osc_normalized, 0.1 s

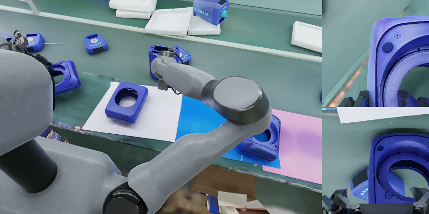R 658 -187 167, 71 0 -71, 0 100 -1, 87. L 549 474 100, 40 -30 -87, -76 -63 -13, 34. Camera -21 -282 860, 52 12 -84, 24 -97 1

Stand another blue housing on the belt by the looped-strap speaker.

[0.000, 0.000, 0.000, 0.000, 0.000, 0.000, -1.00, 0.002, -0.033, 0.029, 0.035, -0.046, -0.160, 1.00]
